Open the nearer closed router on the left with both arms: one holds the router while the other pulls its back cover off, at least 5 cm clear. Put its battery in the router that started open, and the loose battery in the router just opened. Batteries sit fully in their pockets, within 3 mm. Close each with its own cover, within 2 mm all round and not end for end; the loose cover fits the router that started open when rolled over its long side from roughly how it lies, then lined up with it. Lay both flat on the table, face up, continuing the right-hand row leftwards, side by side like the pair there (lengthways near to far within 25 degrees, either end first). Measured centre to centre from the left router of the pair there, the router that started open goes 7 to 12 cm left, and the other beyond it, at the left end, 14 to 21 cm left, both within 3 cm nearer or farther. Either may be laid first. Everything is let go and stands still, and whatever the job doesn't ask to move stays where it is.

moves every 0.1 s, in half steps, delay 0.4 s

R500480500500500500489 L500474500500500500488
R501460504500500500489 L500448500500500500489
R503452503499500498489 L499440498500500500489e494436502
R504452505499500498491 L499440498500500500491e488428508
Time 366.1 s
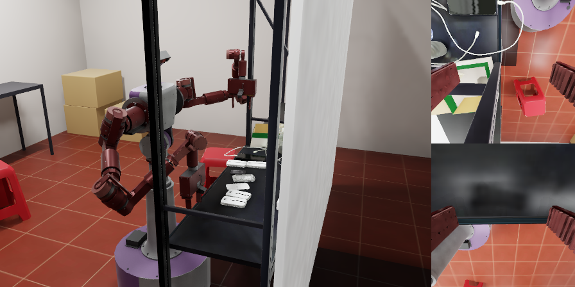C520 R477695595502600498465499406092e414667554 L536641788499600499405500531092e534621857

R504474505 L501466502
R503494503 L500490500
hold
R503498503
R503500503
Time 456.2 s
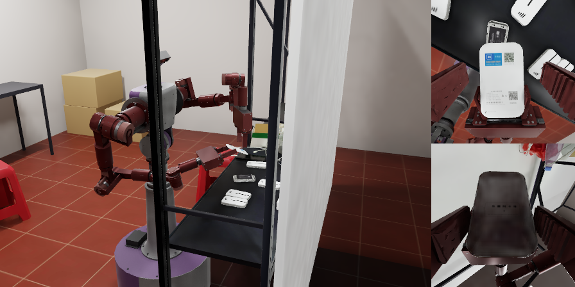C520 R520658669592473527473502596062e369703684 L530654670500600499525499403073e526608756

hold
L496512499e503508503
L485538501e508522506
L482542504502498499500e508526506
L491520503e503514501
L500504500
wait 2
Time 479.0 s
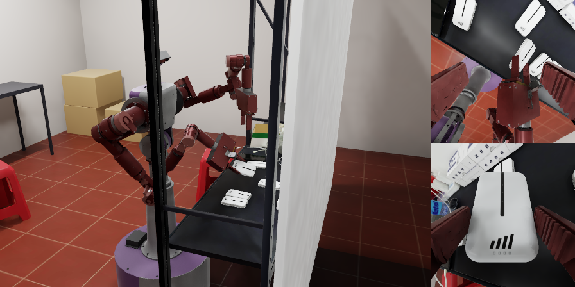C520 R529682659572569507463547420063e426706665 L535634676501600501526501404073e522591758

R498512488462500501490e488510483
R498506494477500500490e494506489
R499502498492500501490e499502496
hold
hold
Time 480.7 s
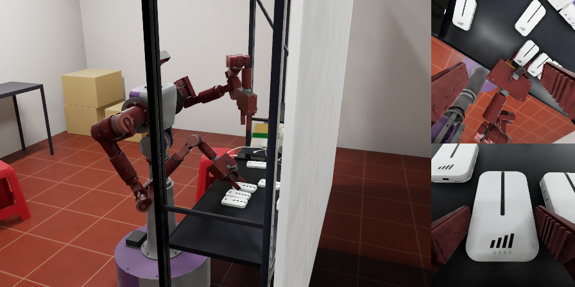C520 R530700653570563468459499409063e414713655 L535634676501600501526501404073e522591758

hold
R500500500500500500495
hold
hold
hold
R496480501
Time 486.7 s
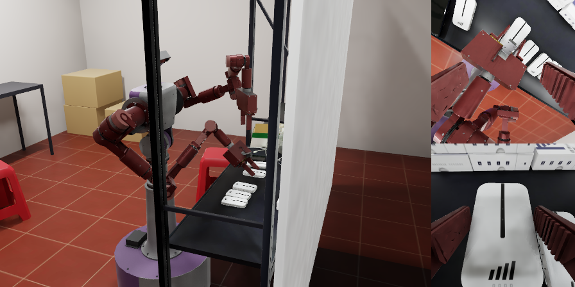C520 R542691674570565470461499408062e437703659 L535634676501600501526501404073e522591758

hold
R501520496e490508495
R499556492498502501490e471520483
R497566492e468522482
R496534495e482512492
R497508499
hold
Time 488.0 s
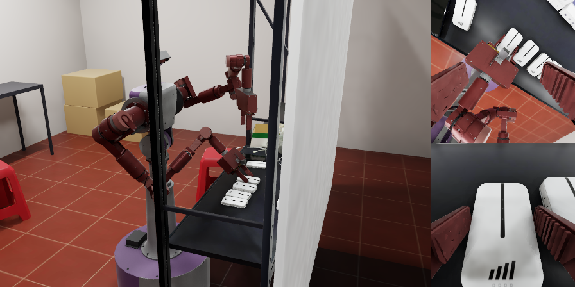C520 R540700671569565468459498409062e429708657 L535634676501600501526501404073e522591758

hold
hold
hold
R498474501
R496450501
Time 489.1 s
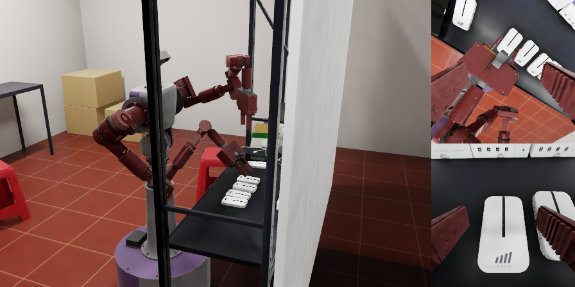C520 R539687672569565468459498409069e437703657 L535634676501600501526501404073e522591758

R503498497
hold
hold
hold
hold
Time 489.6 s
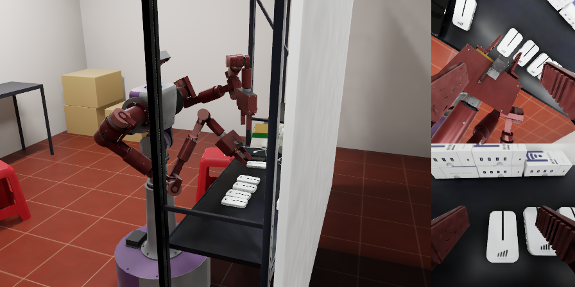C520 R538677673569565468459499409069e446698655 L535634676501600501526501404073e522591758

hold
hold
hold
hold
hold
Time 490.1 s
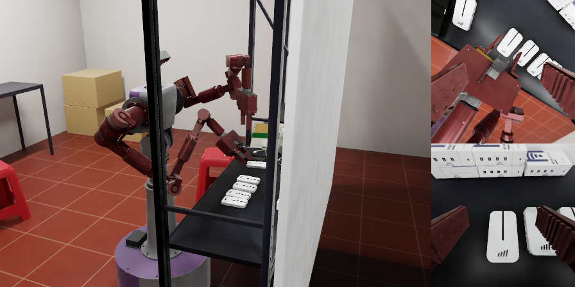C520 R538677673569565468459499409069e446698655 L535634676501600501526501404073e522591758

hold
hold
hold
hold
hold
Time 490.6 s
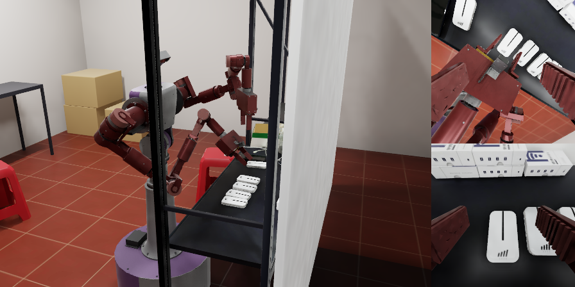C520 R538677673569565468459499409069e446698655 L535634676501600501526501404073e522591758

done
